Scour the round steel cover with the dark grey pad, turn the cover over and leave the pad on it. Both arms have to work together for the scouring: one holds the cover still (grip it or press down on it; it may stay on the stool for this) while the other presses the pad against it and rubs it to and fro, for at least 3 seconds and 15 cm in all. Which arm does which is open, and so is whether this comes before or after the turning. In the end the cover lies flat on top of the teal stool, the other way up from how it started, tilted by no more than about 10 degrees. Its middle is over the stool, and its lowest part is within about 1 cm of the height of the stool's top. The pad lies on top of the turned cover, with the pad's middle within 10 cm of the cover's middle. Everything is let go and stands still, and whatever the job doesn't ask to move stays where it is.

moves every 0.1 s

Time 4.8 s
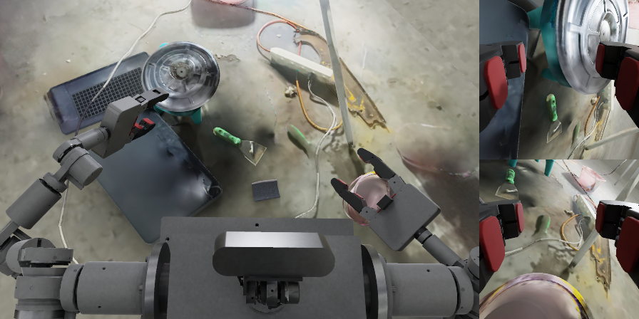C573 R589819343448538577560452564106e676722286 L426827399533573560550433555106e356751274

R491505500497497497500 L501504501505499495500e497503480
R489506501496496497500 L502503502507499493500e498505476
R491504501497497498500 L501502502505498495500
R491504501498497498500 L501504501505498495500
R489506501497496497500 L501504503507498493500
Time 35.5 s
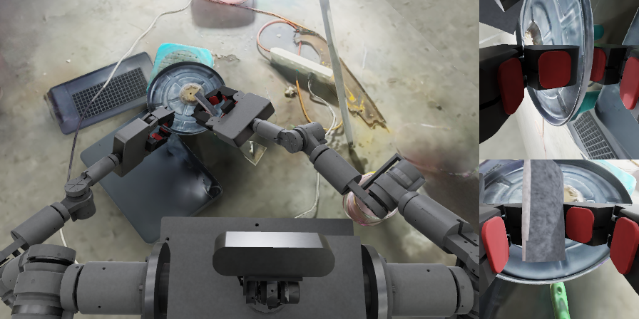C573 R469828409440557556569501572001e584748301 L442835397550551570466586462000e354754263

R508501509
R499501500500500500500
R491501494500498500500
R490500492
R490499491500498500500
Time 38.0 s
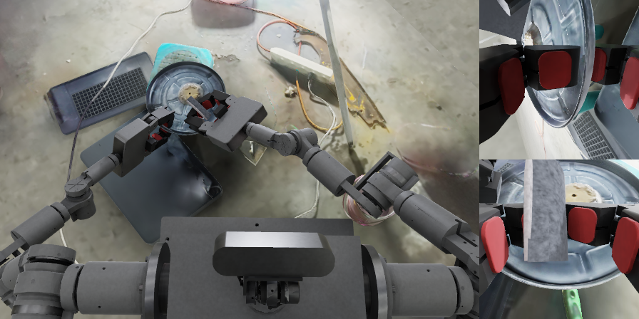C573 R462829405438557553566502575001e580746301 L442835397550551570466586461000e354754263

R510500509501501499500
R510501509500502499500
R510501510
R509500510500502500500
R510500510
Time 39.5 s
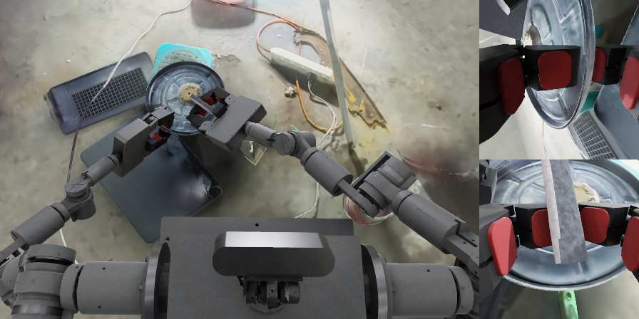C573 R461830405438558554566500575000e577744301 L441835397550551570466586461000e354754263

R489501491500498501500
R488501490
R489501491499499500500
R490500491500498500500
R490500490
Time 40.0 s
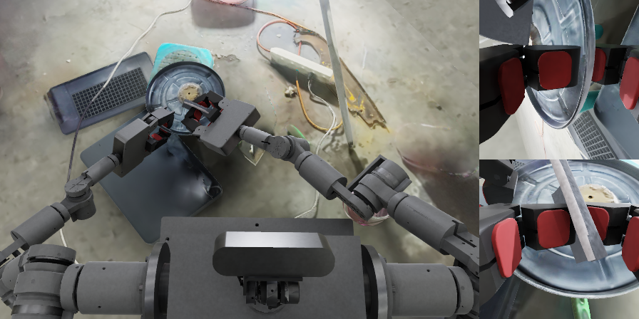C573 R455831401436557552563500578000e574743300 L441835397550551570466586461000e354754263

R490501490500498500500
R497501499499499500500
R504501507499501500500
R506500508500502500500
R506500507
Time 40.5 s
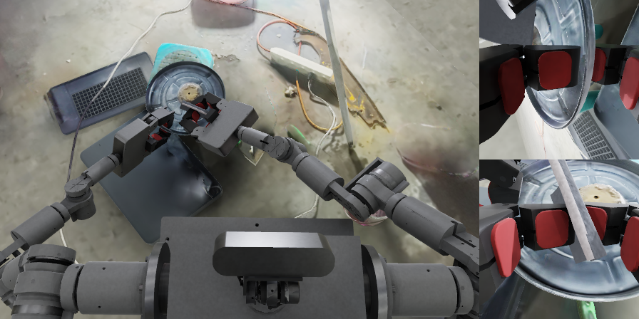C573 R454831400436557551563502577000e571742299 L441835397550551570466586461000e354754263

R506501507
R506501506500501500500
R505501506
R504501506500501500500
R503501504
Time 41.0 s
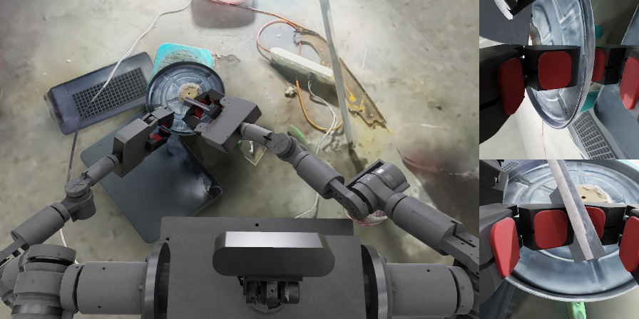C573 R457831404437557552564501577000e571741300 L441835397550551570466586461000e354754263

R503500504
R503500503500501500500
R502501503
R502502504
R502501503
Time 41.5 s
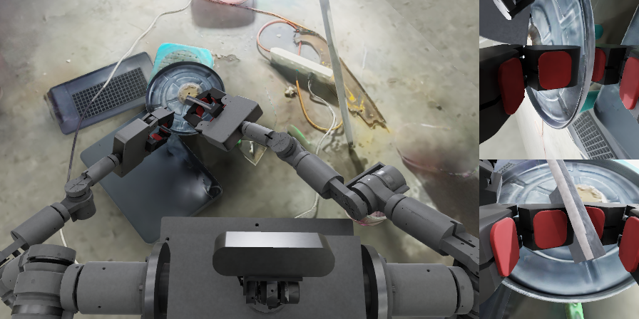C573 R458831406437557553565501576000e570741300 L441835397550551570466586461000e354754263

R502501502
R502501503
R502501503500501500500
R501502502
R501501502
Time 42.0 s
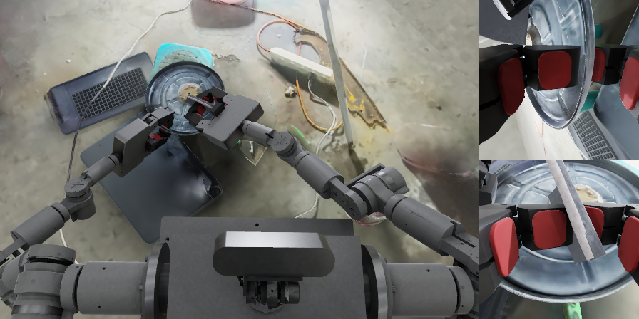C573 R459831407438557553566501575000e570741300 L441835397550551570466586461000e354754263

R501501503
R501501503
R501501502
R501502502
R502502503
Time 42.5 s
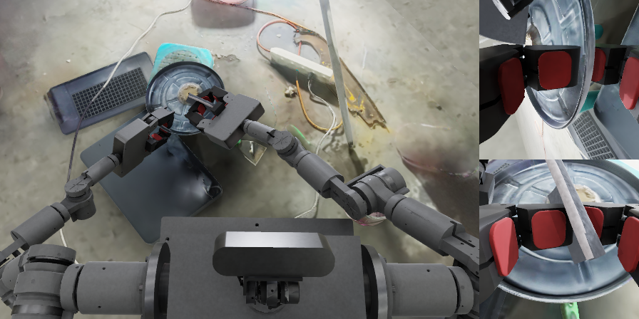C573 R459831407438557554566501575000e570741300 L441835397550551570466586461000e354754263

R502501503500501500500
R501501503
R501501502
hold
hold
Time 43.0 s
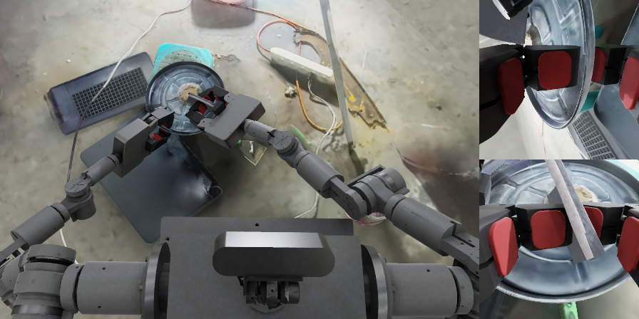C573 R460831408438557554566501575000e570741300 L441835397550551570466586461000e354754263

hold
hold
R500500500
hold
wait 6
R501496501
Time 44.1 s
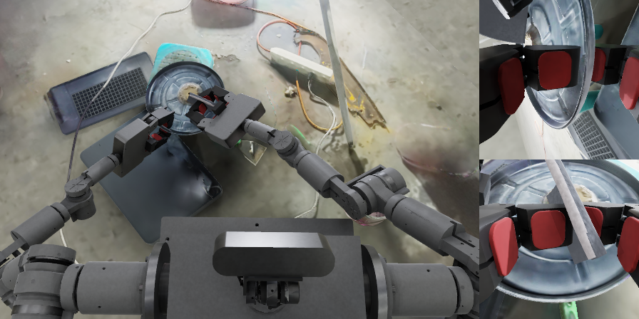C573 R460831408438557554567502574000e571741300 L441835397550551570466586461000e354754263

R501491501
R502490502
R502490502
R501494501500500500540
R501498500500500500540
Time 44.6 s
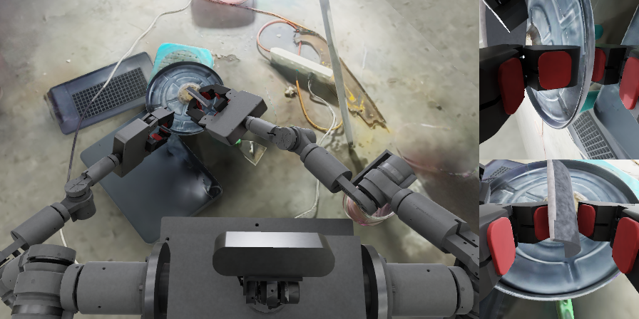C573 R462827409439557554567501574026e576742303 L441835397550551570466586461000e354754263

R500499500500500500540
R500499500500500500540
R501496499500500500540
R503494498500500500531
R506491498501500500520
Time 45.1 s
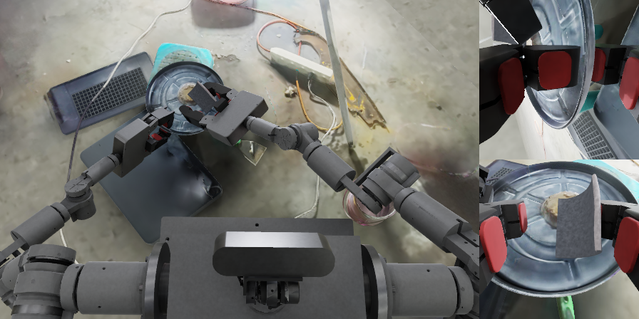C573 R463825409439557555567502574104e580743303 L441835397550551570466586461000e354754263

R507489497500500500505
R508489497
R508489497
R512482495
R516476493
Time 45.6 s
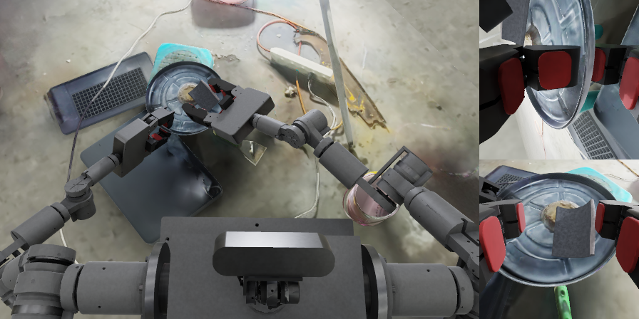C573 R467816407438557555567502574106e591747305 L441835397550551570466586461000e354754263

R520471492
R522467491
R523466491
R522465491
R513482494
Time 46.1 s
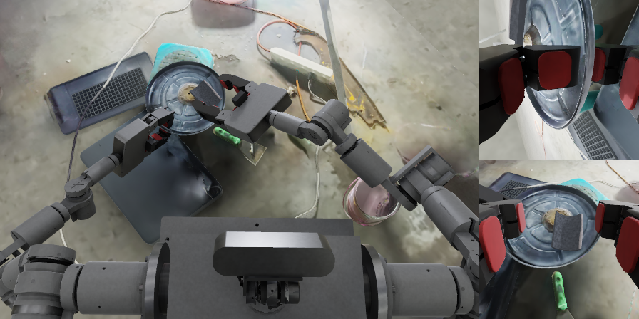C573 R477799402438557554567501574106e604749306 L441835397550551570466586461000e354754263

R504497499
hold
hold
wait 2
L495499503
L491499505
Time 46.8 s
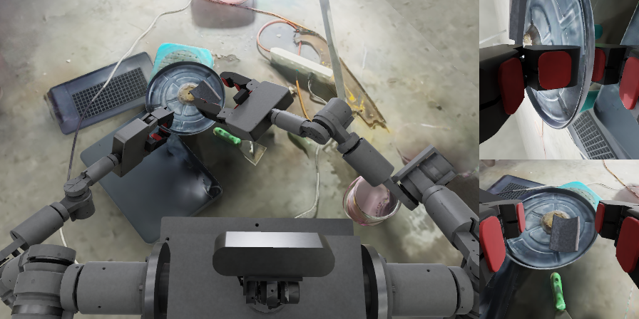C573 R478798402438557555567501574106e605749307 L440835398550551570466586461000e354753263

L489499506
L490499507
L490500506
L490500506
L490499507
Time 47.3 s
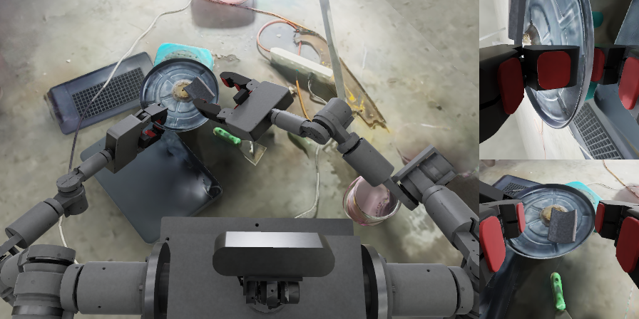C573 R478798402438557555567501574106e605749307 L435836401550551570466586461000e353752265

L490499506
L490499506
L490499507
L490500506
L490500506
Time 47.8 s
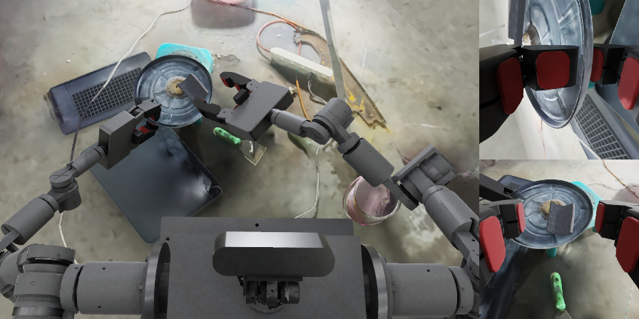C573 R478798402438557555567501574106e605749307 L429836404550551570466586461000e353751267

L490500506
L490500507
L494501505
L499501502
L500501500500500500540
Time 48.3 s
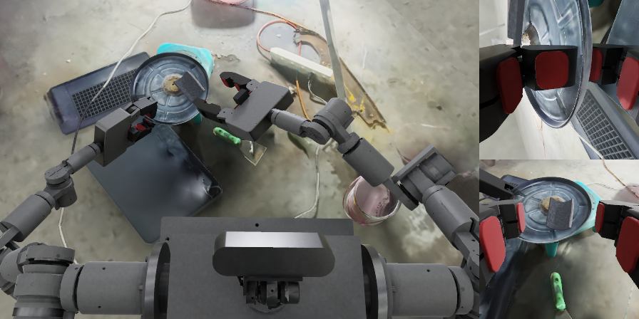C573 R478798402438557555567501574106e605749307 L426836406550551570466586461003e353750268

L499501500500500500540
L500500500500500500540
L500500499500500500540
L500499499500500500540
L500499499500500500509
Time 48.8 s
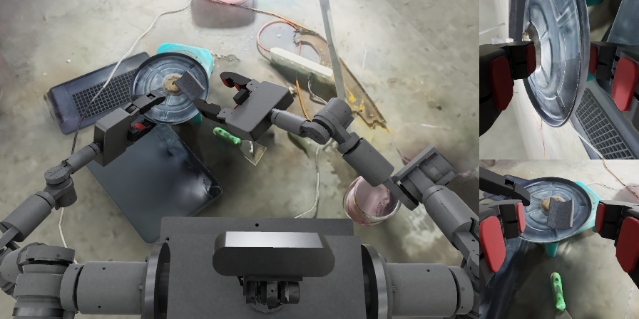C573 R478798402438557555567501574106e605749307 L426836407549551570466586461082e353750268

L496500494500500500515
L493499490
L493499488
L493498488
L492498488
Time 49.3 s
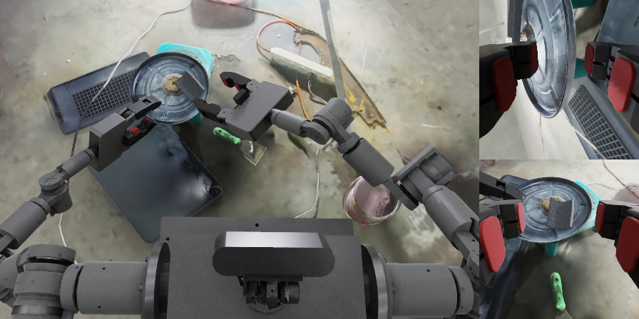C573 R478798402438557555567501574106e605749307 L422836402549551570466586461082e351749263

L492498489500500500508
L493497489500500500523
L493496488500500500521
L486487478499500500505
L479477469
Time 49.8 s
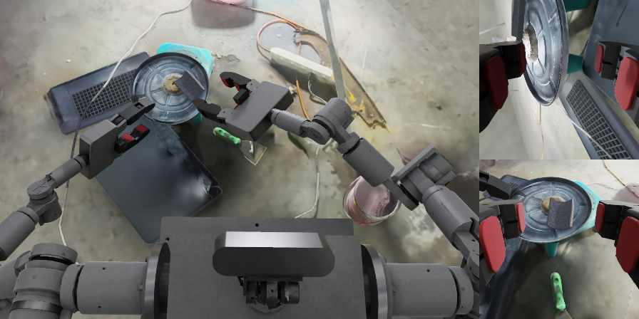C573 R478798402438557555567501574106e605749307 L416830393549551570466586461106e346745255

L478475466
L479476464
L488487479
L498499493
hold
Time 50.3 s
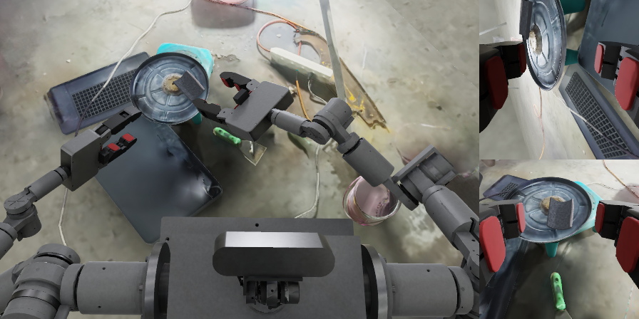C573 R478798402438557555567501574106e605749307 L408823383549552570466585460106e342736244

hold
hold
hold
hold
hold
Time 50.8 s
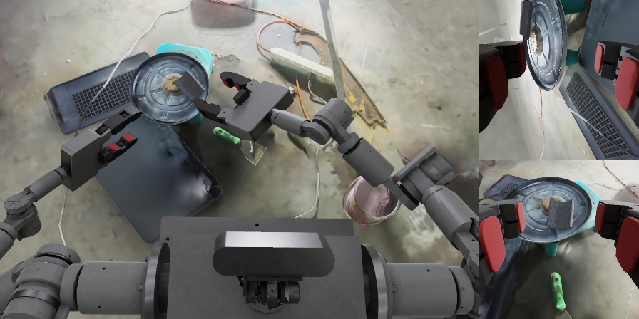C573 R478798402438557555567501574106e605749307 L409823383549552570466585461106e342736244

hold
hold
hold
hold
hold
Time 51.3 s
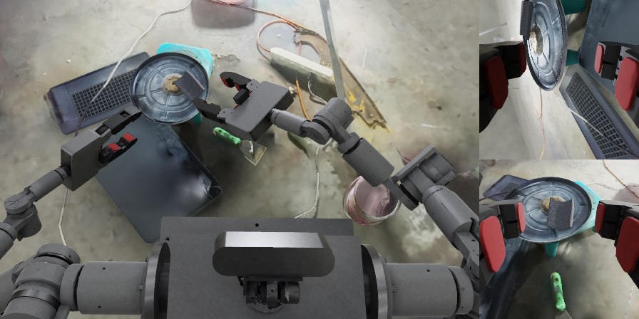C573 R478798402438557555567501574106e605749307 L409822383549552570466585461106e342736244

done
